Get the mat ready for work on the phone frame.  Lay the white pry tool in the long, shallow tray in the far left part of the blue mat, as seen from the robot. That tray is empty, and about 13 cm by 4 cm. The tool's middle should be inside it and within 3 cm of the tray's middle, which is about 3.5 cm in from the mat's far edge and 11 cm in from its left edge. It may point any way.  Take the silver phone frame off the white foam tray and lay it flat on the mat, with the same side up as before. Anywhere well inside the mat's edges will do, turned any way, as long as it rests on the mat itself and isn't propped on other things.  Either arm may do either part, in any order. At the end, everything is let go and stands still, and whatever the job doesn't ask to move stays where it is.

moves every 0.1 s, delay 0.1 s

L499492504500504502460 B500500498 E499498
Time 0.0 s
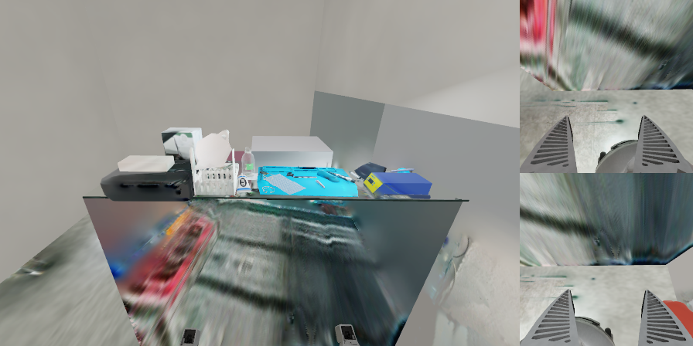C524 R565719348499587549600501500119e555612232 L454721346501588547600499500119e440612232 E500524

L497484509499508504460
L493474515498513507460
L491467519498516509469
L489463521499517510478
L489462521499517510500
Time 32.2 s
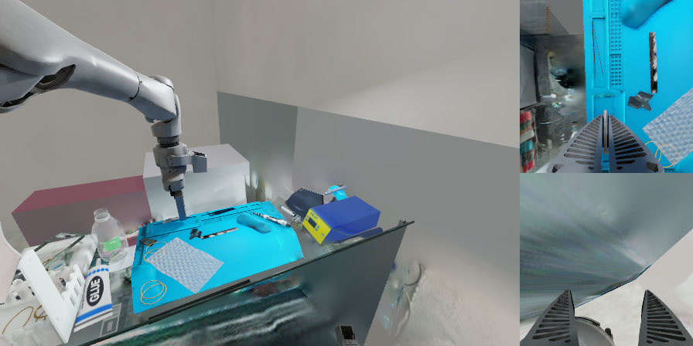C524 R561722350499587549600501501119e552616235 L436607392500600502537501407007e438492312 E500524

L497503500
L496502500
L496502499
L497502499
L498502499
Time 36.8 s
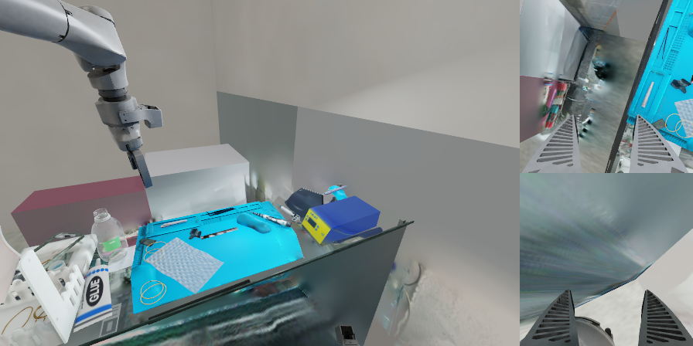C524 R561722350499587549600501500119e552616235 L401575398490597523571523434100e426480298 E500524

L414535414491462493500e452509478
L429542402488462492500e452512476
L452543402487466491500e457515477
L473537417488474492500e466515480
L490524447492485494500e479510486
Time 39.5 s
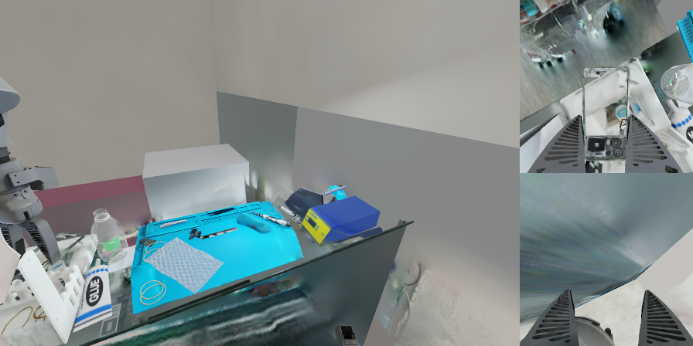C524 R561722350499587549600501501119e552616235 L365604345499600495600501493076e399489285 E500524

L500500500500500500490
L500500500500500500490
L500500500500500500495
L500500500500500500495
L500494500500500500495
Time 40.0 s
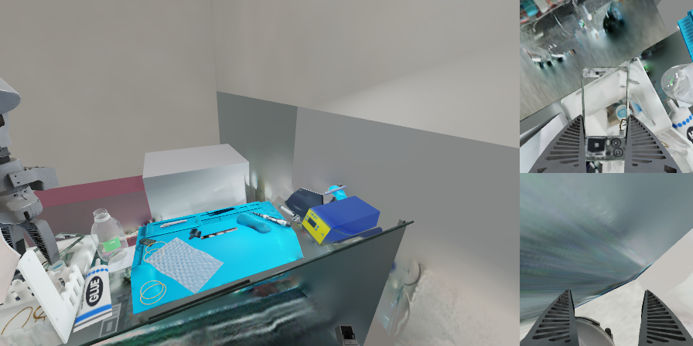C524 R561722350499587549600501501119e552616235 L365604345499600495600501493075e399489285 E500524

L500488500500500500505
L500476502501502501500
L501467504502505502500
L509457509503508503500e507480485
L515450512504511503500e511477483
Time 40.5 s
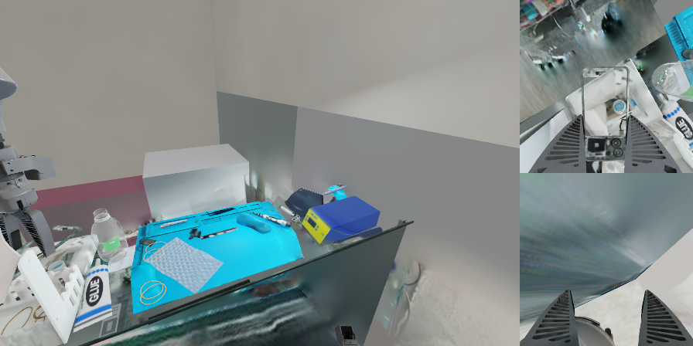C524 R561722350499587549600501501119e552616235 L367595345498600495599502488075e402484283 E500524

L524450514504511502500
L528450519505511503500
L531451521505511504500
L532453520504512504500
L526462517504512504500
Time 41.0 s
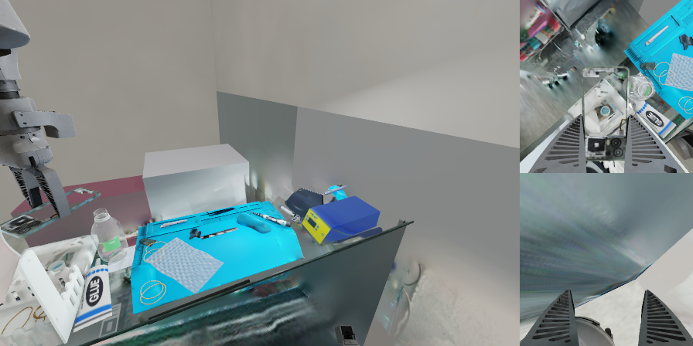C524 R561722350499587549600501501119e552616235 L380572353494600502595507470075e410473277 E500524

L519470514504511504500
L509483507503507502500
L502492503502502501500
L499497501e504497499
Le505498501
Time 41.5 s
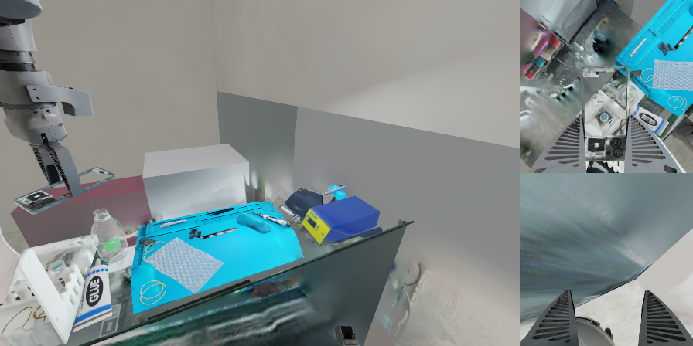C524 R561722350499587549600501501119e552616235 L387562357491599507590511459075e415469274 E500524

L499497502
L499498502
hold
hold
hold
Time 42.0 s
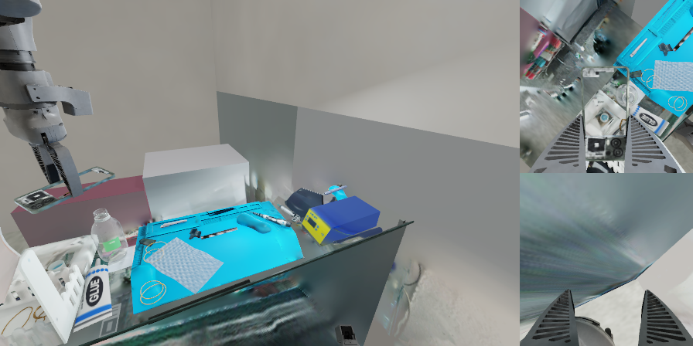C524 R561722350499587549600501501119e552616235 L387562357490599508590512459075e416468274 E500524

hold
hold
hold
L508500506500503501500e506499505
L531501522499510504500e521497515
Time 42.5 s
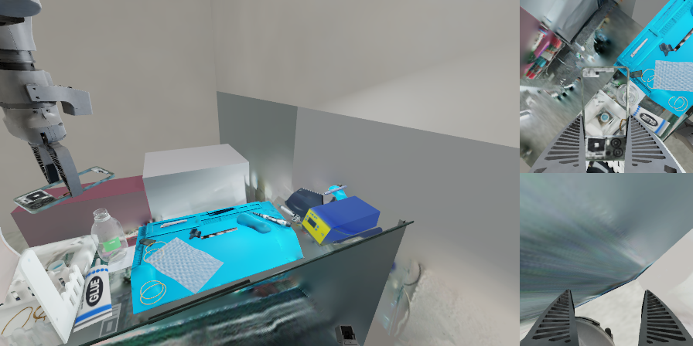C524 R561722350499587549600501501119e552616235 L387562358490599508590512459075e418468276 E500524

L565508540498520507500e540498529
L601525548497529508500e557503540
L634549542495535507500e569511544
L658573521491538504500e575522545
L596554502493523502500e546518528
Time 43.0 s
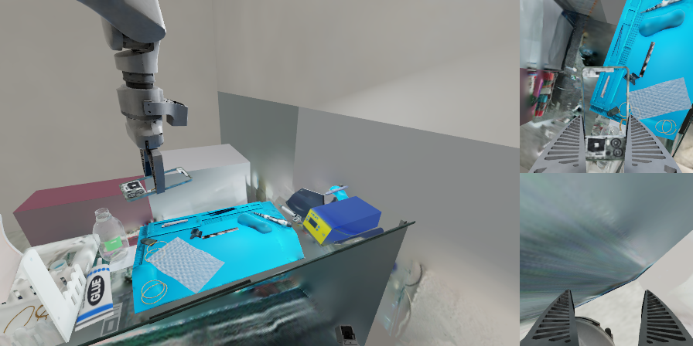C524 R561722350499587549600501501119e552616235 L445576379487598511556517419075e442470291 E500524

L596560484492522500500e543521522
L626571467490527497500e551527522
L587554469492518497500e536521515
L560544468493513498500e526518510
L552533471495511498500e521515507
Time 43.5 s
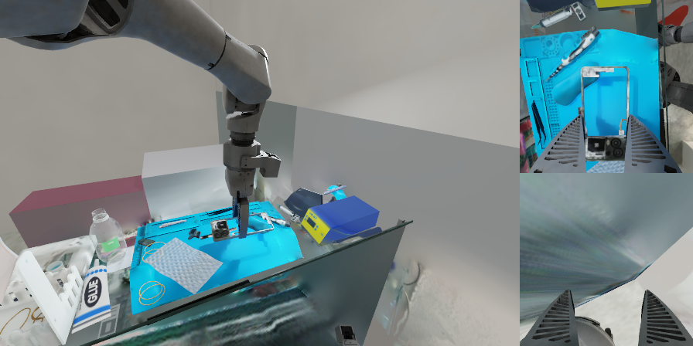C524 R561722350498587549600501501119e552616235 L489601369493600503527505404075e462479300 E500524

L532522479496507499500e513510504
L505508494
L500502498
hold
hold
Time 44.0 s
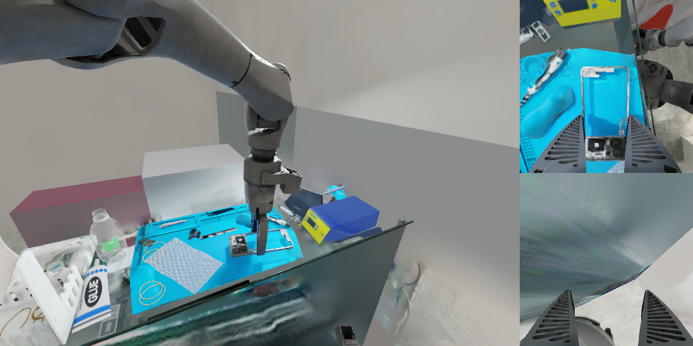C524 R561722350499587549600501501119e552616235 L497607364494600500521501402075e466482302 E500524

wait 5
L499502500
L498504501
L498505502
L498504502
L498504502
L498504502
L498503502
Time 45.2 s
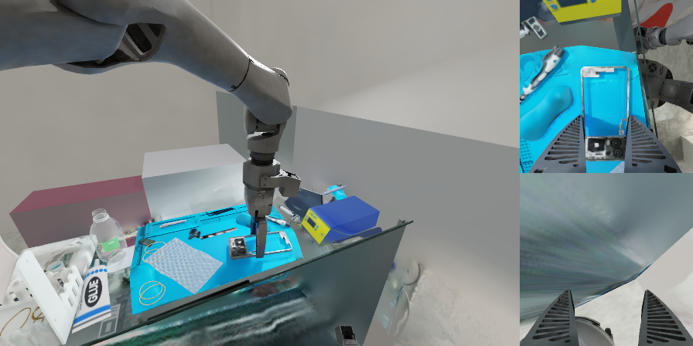C524 R561722350499587549600501501119e552616235 L497608364494600500521501402075e466483303 E500524

L499503501
L499503501
L500503501
L500503501
L500503501
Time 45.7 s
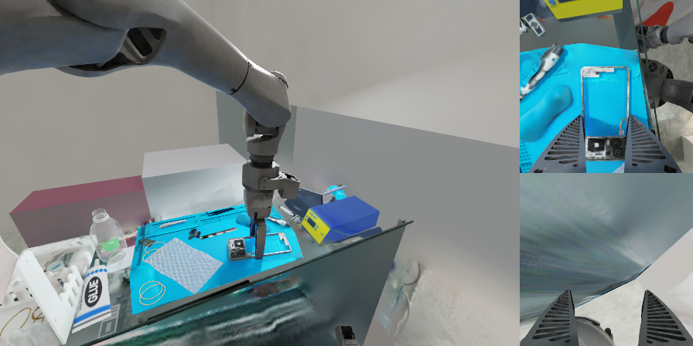C524 R561722350499587549600501501119e552616235 L496610364494600500521501402075e466483303 E500524

hold
L500502500
L500502500
L500503500
L501503500
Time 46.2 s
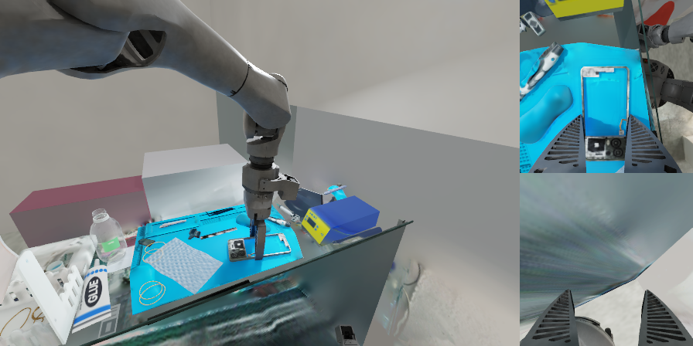C524 R561722350499587549600501501119e552615235 L496611365493600500521502402075e466484304 E500524

L501503500
L501503500
L501502500
L500500500
hold
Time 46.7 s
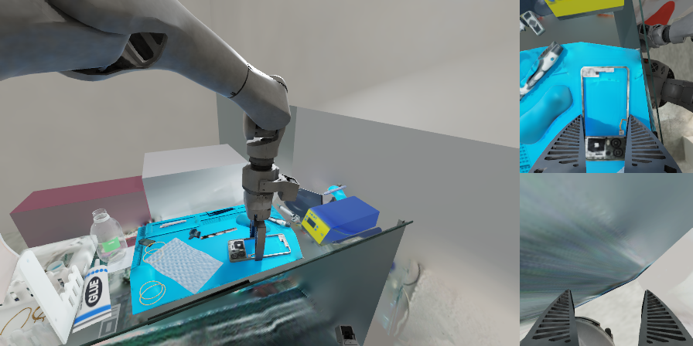C524 R561722350499587549600501501119e552616235 L496611365494600500521502402075e466484304 E500524

hold
hold
L500500500500500500514
L500500500500500500510
L500500500500500500506
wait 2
